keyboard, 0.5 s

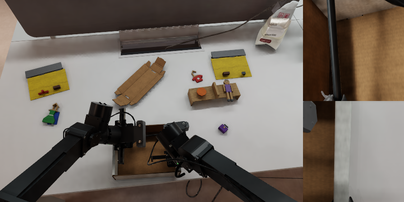R 81 712 202, -2 96 29, 100 0 6, 8. L -45 702 265, 69 69 22, 0 30 -95, 6. Camera 756, 0 87 50, 100 0 0

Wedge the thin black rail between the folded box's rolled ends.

R> x8 L> d17 r5 s1 x5
